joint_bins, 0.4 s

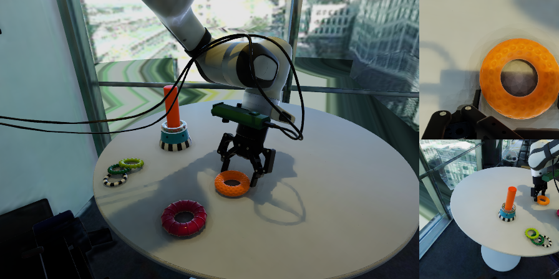R joints 1 46 -5 -89 -2 111 -11, 583 -59 9, -41 -7 -91, -16 99 0, 88. Camera 203 -435 410, 54 70 -47, 78 -62 -2

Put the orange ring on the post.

129 129 128 129 127 126 128 126
